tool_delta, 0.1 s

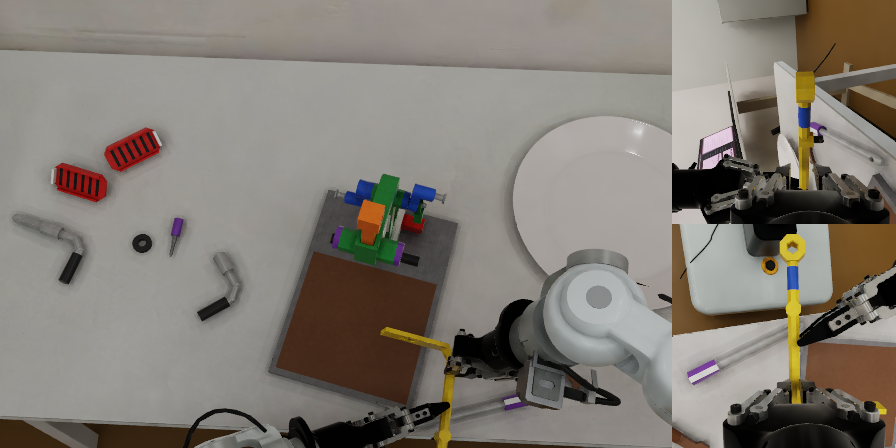R 148 1015 260, -31 95 6, -94 -31 16, 12. L 126 1012 211, 89 28 36, -32 95 5, 28. Camera 1092, 0 91 42, 100 0 0

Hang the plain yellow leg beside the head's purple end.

R500500500500500500488 L501502504500500500499
